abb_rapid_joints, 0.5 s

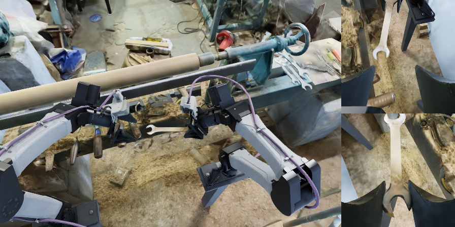R joints 8 41 31 -44 -45 -39, 155 -184 123, 31 75 -58, 90 -43 -8, 41. L joints -36 85 60 -28 58 46, 191 5 174, -25 -87 -42, -97 26 4, 75. Camera -208 -9 854, 52 -16 -84, -30 -95 0
T_ROB_R: MoveAbsJ [7.9,40.7,30.5,-44.2,-44.7,-38.8], vmax, fine, tool0;
T_ROB_R: g_MoveTo 41.1;
T_ROB_L: MoveAbsJ [-36.4,84.8,60.0,-28.2,58.3,45.6], vmax, fine, tool0;
T_ROB_L: g_MoveTo 74.8;

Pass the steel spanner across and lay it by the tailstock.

T_ROB_R: MoveAbsJ [-52.9,53.9,43.2,-82.4,-53.4,-93.7], vmax, fine, tool0;
T_ROB_R: g_MoveTo 0.0;
T_ROB_L: MoveAbsJ [-36.1,82.5,58.8,-25.6,58.8,43.4], vmax, fine, tool0;
T_ROB_L: g_MoveTo 69.9;
